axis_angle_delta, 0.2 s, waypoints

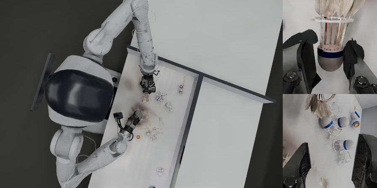R 268 -15 126, 21 92 -33, 54 17 82, 42. L 285 140 64, 16 -71 -69, -97 -25 3, 24. Camera 298 -16 1462, -3 9 -100, 96 27 0

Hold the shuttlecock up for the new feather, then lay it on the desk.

right position: -0.1 0.0 0.0; rotation: 0.53 0.85 -0.03 0.2; gripper: 4.3
left position: 0.0 0.0 0.0; gripper: 1.8
